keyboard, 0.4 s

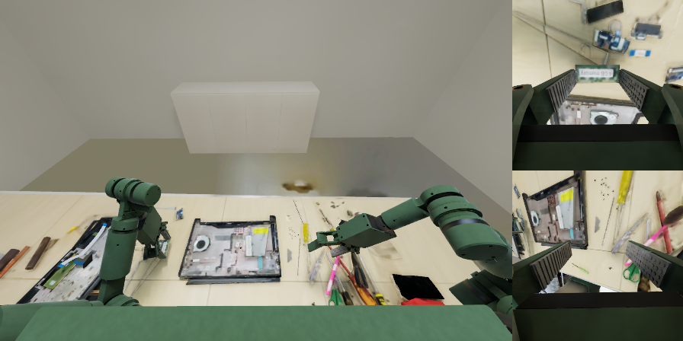R 201 573 248, -45 89 9, 89 45 0, 84. L -365 674 310, -1 100 0, -13 0 99, 67. Base. Camera 724, -1 66 75, 100 1 0

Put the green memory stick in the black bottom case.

L> d107 f1 w11 e2 x5
